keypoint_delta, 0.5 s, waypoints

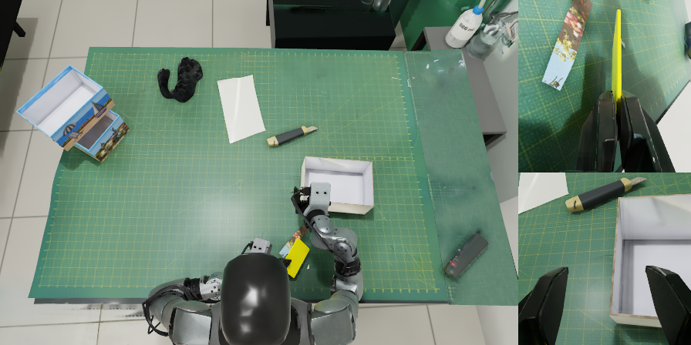R 142 895 301, -11 53 84, 98 17 2, 55. L 88 967 115, 78 50 38, 62 -71 -34, 3. Camera 1027, 1 93 37, 100 -1 0

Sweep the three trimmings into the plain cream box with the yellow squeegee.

R480497532551555474532529459 L500500499498503502504497499
